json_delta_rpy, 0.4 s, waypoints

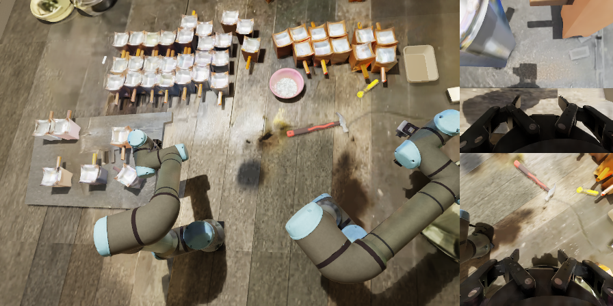R 329 -494 283, 0 0 -100, 77 -64 0, 88. L 369 567 58, 0 5 -100, 100 -2 0, 87. Camera 1 -2 1441, 27 15 -95, 4 -99 -14

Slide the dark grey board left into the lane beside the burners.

{"right": {"position": {"x": 0.0, "y": 0.1, "z": 0.0}}, "left": {"position": {"x": 1.1, "y": -7.9, "z": 27.6}, "rotation": {"roll": 0.1, "pitch": -0.2, "yaw": 0.1}}}
